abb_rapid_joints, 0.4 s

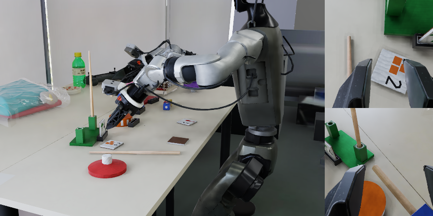R joints -58 -3 4 23 -5 39 44, 422 49 139, 53 77 -35, 83 -56 3, 52. L joints -27 80 -26 -6 -111 32 42, 329 290 68, 63 16 -76, 28 -96 3, 28. Camera -159 1178 400, 34 -90 -27, -93 -35 0
T_ROB_R: MoveAbsJ [-57.5,-3.5,4.4,23.4,-4.8,39.2,43.7], vmax, fine, tool0;
T_ROB_R: g_MoveTo 52.5;
T_ROB_L: MoveAbsJ [-27.2,79.9,-25.9,-6.2,-111.4,32.3,42.2], vmax, fine, tool0;
T_ROB_L: g_MoveTo 28.2;

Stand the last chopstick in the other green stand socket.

T_ROB_R: g_MoveTo 52.9;
T_ROB_L: MoveAbsJ [-29.5,78.3,-21.7,5.3,-111.8,46.0,40.4], vmax, fine, tool0;
T_ROB_L: g_MoveTo 28.8;
